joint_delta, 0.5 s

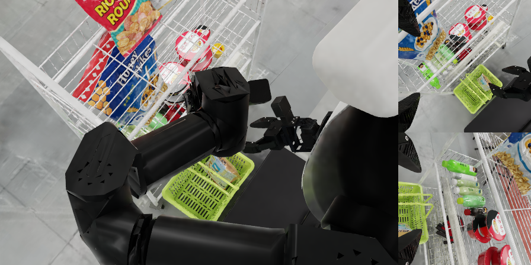R joints 10 -5 31 -44 -37 -23 6, 268 -102 -276, 73 25 -64, 2 -94 -35, 90. L joints -89 26 -118 -131 3 62 -43, 350 16 45, 23 -10 -97, -67 70 -24, 90. Camera 137 309 988, 18 -26 -95, -81 -58 0

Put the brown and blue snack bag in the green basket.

R621375541173476600371499
